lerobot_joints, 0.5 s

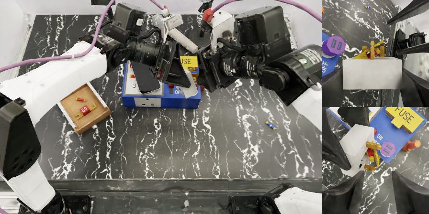R joints 27 79 77 -43 -11 -4, 308 -114 245, 54 48 -69, 62 -78 -6, 44. L joints -31 109 88 -19 56 -12, 320 -57 213, -6 -93 -35, -71 -21 68, 72. Camera -2 1 717, 42 0 -91, 0 -100 0
{"right_j1.pos": 26.8, "right_j2.pos": 78.6, "right_j3.pos": 77.1, "right_j4.pos": -42.8, "right_j5.pos": -11.0, "right_j6.pos": -4.4, "right_grip.pos": 49, "left_j1.pos": -31.4, "left_j2.pos": 109.2, "left_j3.pos": 88.5, "left_j4.pos": -19.3, "left_j5.pos": 55.8, "left_j6.pos": -12.0, "left_grip.pos": 80}

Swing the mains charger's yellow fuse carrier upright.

{"right_j1.pos": 24.2, "right_j2.pos": 81.8, "right_j3.pos": 76.1, "right_j4.pos": -38.4, "right_j5.pos": -12.7, "right_j6.pos": -5.7, "right_grip.pos": 48, "left_j1.pos": -31.4, "left_j2.pos": 109.2, "left_j3.pos": 88.5, "left_j4.pos": -19.3, "left_j5.pos": 55.7, "left_j6.pos": -12.0, "left_grip.pos": 34}
